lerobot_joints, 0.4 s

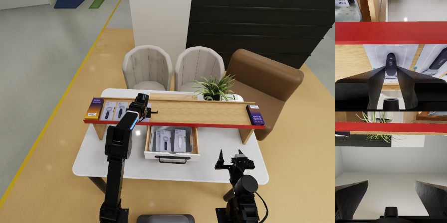R joints -2 -2 0 0 0 -3, 245 -271 351, 100 -3 -3, 3 100 -2, 84. L joints -12 131 107 -33 -3 -8, 563 163 244, 55 -2 -84, 5 100 1, 19. Camera -116 57 1095, 63 -4 -77, -2 -100 3
{"right_j1.pos": -2.4, "right_j2.pos": -1.5, "right_j3.pos": 0.3, "right_j4.pos": -0.2, "right_j5.pos": 0.2, "right_j6.pos": -3.2, "right_grip.pos": 100, "left_j1.pos": -11.6, "left_j2.pos": 130.6, "left_j3.pos": 107.4, "left_j4.pos": -33.2, "left_j5.pos": -3.0, "left_j6.pos": -8.0, "left_grip.pos": 23}

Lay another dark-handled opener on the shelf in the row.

{"right_j1.pos": -2.4, "right_j2.pos": -1.5, "right_j3.pos": 0.3, "right_j4.pos": -0.2, "right_j5.pos": 0.2, "right_j6.pos": -3.2, "right_grip.pos": 100, "left_j1.pos": -11.5, "left_j2.pos": 130.6, "left_j3.pos": 107.1, "left_j4.pos": -32.9, "left_j5.pos": -2.5, "left_j6.pos": -8.2, "left_grip.pos": 39}
